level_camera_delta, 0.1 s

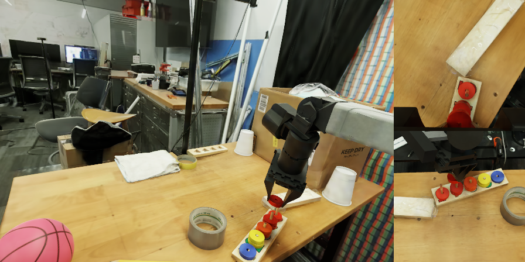R 230 315 454, 9 91 40, 89 11 -44, 30. Camera 409, 3 32 95, 100 -10 0

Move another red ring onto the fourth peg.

R498513495497502497490
